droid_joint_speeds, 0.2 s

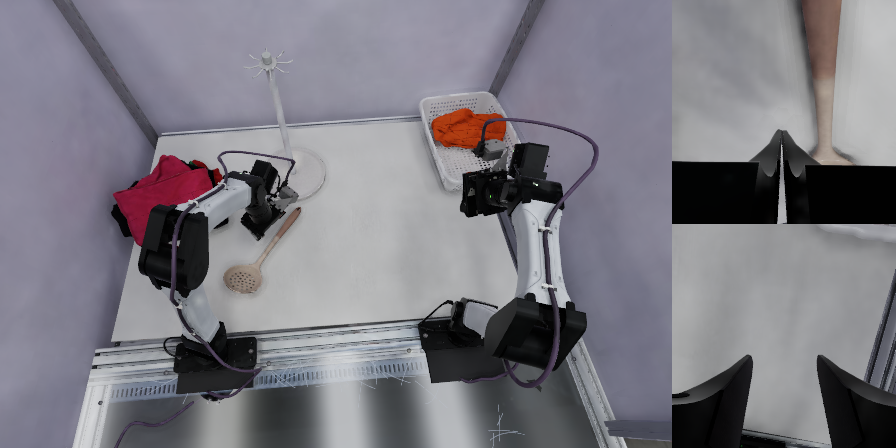R joints -19 65 63 -54 -18 -23, 268 -355 200, 61 12 -78, 17 -98 -1, 50. L joints -22 106 72 -49 -1 24, 310 200 43, 12 -2 -99, -70 -71 -7, 0. Camera -162 9 932, 48 -3 -87, -8 -100 -1

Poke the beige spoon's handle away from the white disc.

[0.00, 0.00, 0.00, 0.00, 0.00, 0.00, 0.40, 0.00, 0.00, 0.01, 0.00, 0.00, 0.00, 1.00]
